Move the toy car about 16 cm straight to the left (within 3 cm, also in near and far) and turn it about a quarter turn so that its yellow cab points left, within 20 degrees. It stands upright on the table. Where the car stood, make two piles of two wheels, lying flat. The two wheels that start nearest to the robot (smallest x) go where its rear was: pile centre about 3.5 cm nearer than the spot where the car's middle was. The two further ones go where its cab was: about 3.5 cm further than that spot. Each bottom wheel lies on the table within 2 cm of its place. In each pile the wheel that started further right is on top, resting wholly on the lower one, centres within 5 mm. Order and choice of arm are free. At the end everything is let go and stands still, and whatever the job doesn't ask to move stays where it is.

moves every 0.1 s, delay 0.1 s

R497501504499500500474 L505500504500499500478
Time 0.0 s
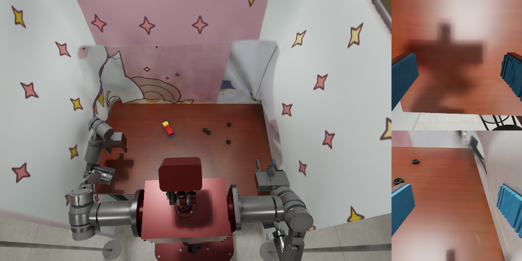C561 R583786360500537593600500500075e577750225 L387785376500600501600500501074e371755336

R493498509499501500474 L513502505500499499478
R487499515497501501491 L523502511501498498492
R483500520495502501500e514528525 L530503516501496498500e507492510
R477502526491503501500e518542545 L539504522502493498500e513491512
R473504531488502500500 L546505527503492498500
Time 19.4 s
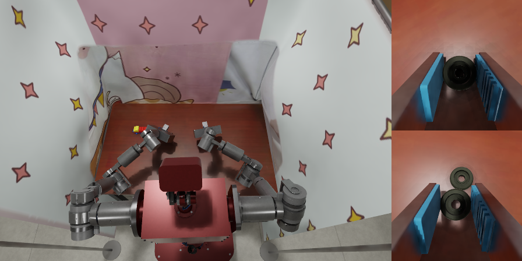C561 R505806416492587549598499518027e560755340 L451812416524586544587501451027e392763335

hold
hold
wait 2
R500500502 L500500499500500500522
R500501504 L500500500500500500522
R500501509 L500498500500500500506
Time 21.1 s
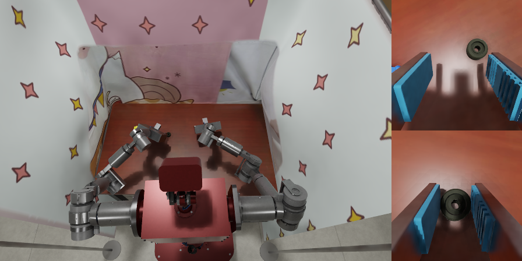C561 R505810425492587549598499518027e558751343 L441801411524586545587501451048e384762334

hold
hold
hold
R500500499500499500523
R500500499500499500523
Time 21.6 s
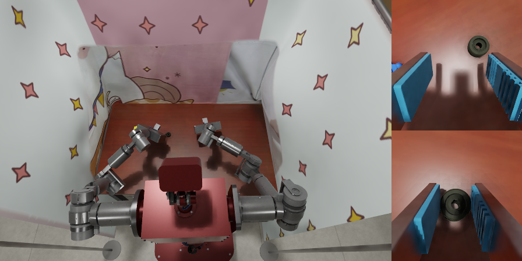C561 R505810425492587549598499518034e558751343 L441802411524586545587501451048e383763334

R500501500500500500507
R500503500
R500505499
R501506499
R500505499
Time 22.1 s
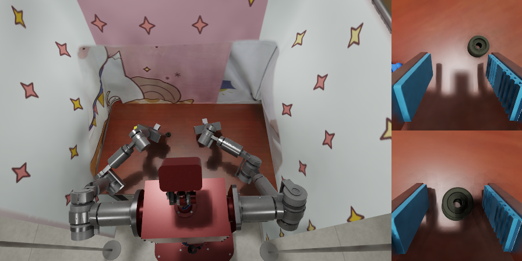C561 R505811424491587549598499519048e558751343 L441802411524586545587501451048e383763334

R500503500
Re504498503
Re504498503
hold
hold
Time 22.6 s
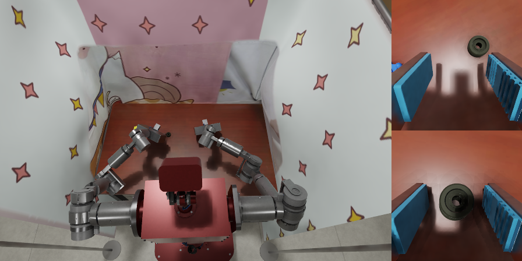C561 R505813424492587549598499519048e559751343 L441802411524586545587501451048e383763334

hold
R500500499500500500470
R500499499500500500470
R500499500500500500491
R500500500500500500493
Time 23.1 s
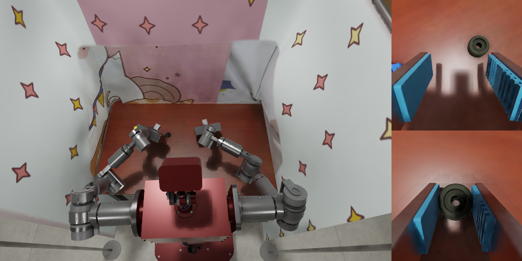C561 R505813424491587549598499519027e559751343 L441802411524586545587501451048e383763334

R500496500500500500493
R499492500500500500493
R493487497
R487483493500498500490
R473488487500495501490
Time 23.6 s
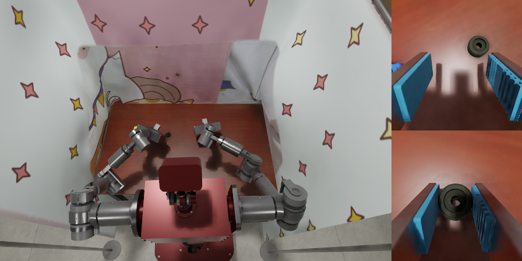C561 R504809423492587549598498519027e558750344 L441802411524586545587501451048e383763334

R463495481500494500490
R468505483500495500490
R476513488500497500490
R488514494
R495511498e500499500
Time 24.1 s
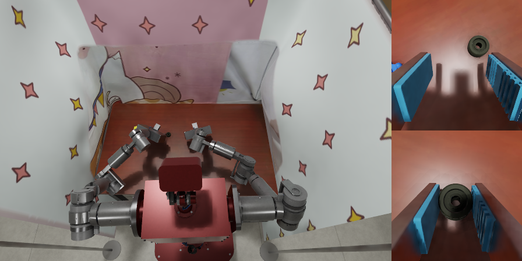C561 R490810416488587548596499526027e551750342 L441802411524586545587501451048e383763334

R499507499e504498503
R500504500
hold
hold
hold
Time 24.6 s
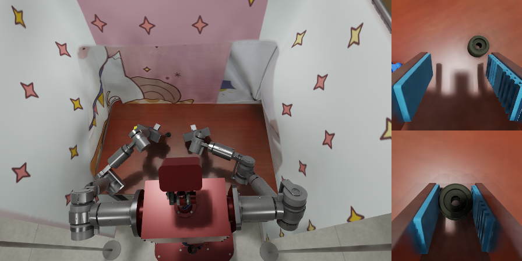C561 R488813415487587548596499527027e551749342 L441802411524586545587501451048e383763334

hold
R500500500500500500540
R500499499500499500540
R501496500500500500527 L506499500
R501493500500500500509 L511498500
R505485500 L521498500
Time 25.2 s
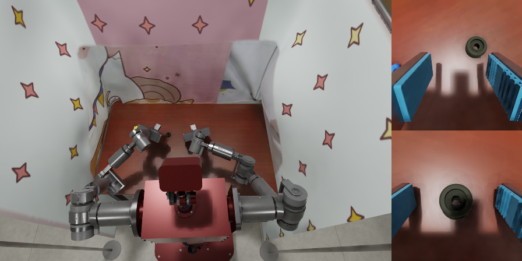C561 R488812415487587548596499527073e552749342 L442801410524586544587500451048e385763334

R510480501500501500500 L529497500500501500500
R524480502500505500500 L540496500500503500500
R535481502500508500500 L549497501
R547483503500512500500 L552499501500503500500
R555485503500514500500 L552501501500504500500
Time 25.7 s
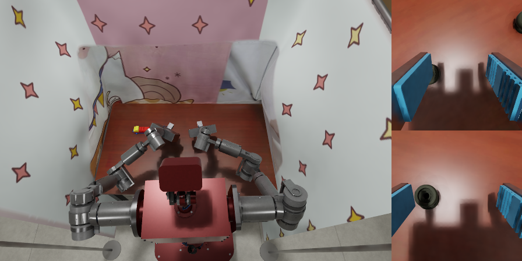C561 R500802415492587549598499518074e560749345 L462801411525587543586500449048e399759338

R554490503500513500500 L547502501
R549492502500513500500 L543503500501502499500
R540495502500510500500 L535504500
R533497502500506500500e512510493 L528504500500502500500e518486505
R522499501500504500500e506510492 L518503501e510488505
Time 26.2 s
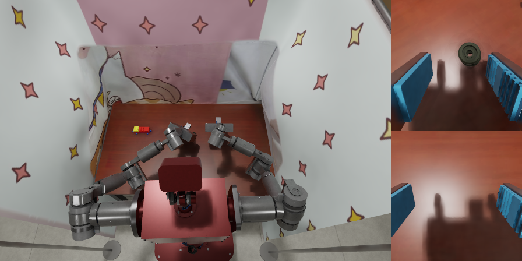C561 R526797417503587550600499496074e572751345 L485803412527586542583500445048e415754340

R513500500 L511501501
R506500500 L505500500
R502500500
hold
hold
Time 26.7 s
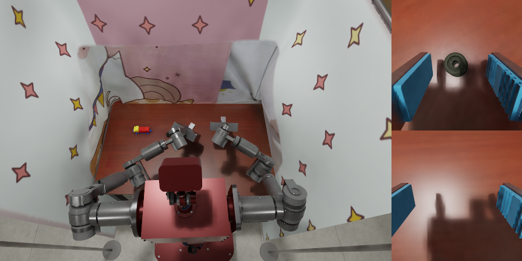C561 R531797418504587550600500493074e574754344 L489804412528586542583500444048e418751341

L502505503
L503509506
L502515506
L501520505
L501516502
L501511500
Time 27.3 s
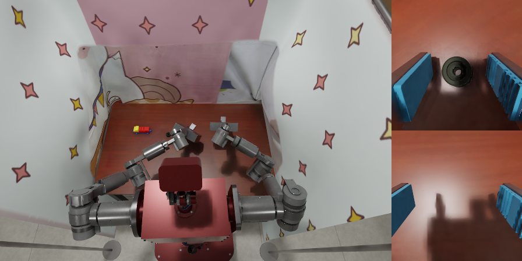C561 R531797418504587550600500493074e574754344 L490810414528586542583500444048e419750341

L500506500
L500503500
hold
hold
hold
